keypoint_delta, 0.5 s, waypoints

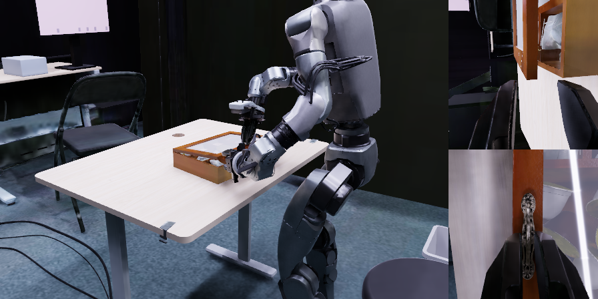R 64 379 1157, -26 87 -42, -72 12 68, 7. L 3 389 1030, -45 23 86, 14 97 -18, 27. Camera 470, 0 33 94, 100 0 0

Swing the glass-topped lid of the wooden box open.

R499497503496500501507499492 L500500500499495501501504500
